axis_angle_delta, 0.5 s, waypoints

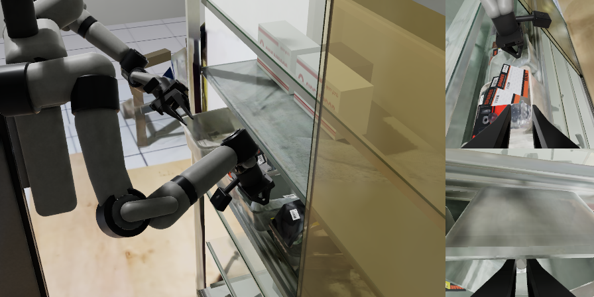R 460 -169 65, 43 6 -90, -13 99 1, 9. L 341 71 187, 30 -88 -37, -77 1 -64, 20. Camera -1 -1148 892, 29 80 -53, 94 -34 0

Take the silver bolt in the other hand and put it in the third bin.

right position: -0.4 0.0 0.7; rotation: -0.42 0.77 -0.49 0.2; gripper: 2.0
left position: 0.0 0.0 0.0; gripper: 2.2
